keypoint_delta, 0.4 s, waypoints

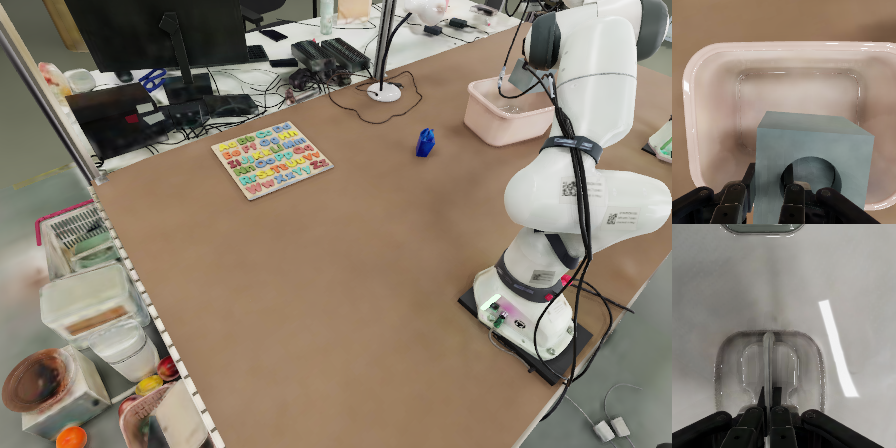R 940 529 1420, 0 100 0, -41 0 91, 5. L 658 517 1151, -2 100 -2, 91 2 41, 26. Camera 766, 4 76 65, 100 -6 0

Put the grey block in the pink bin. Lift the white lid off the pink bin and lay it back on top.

R502500500496500504500500495 L532488519484499501530502522
